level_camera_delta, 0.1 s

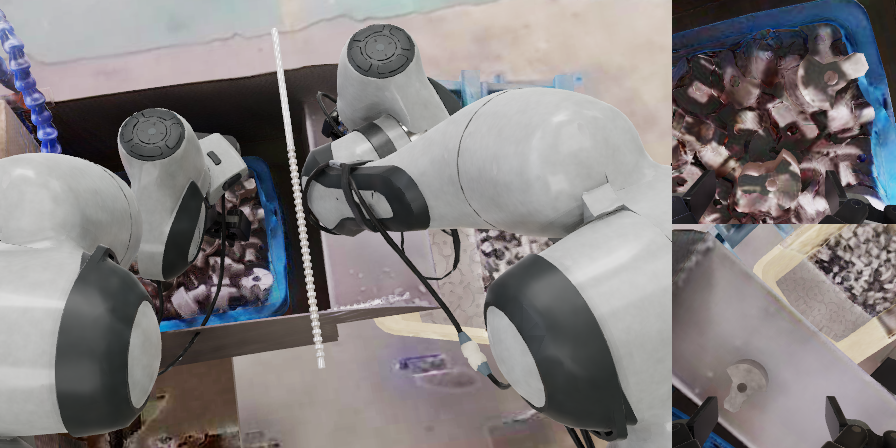R 47 1089 451, 1 100 4, 76 1 -65, 89. L -195 1156 377, 0 100 0, 99 0 -10, 90. Camera 1855, 0 95 33, 100 0 0

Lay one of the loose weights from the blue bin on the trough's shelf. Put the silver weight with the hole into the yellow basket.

R485503505496528502500 L500500500500500500500
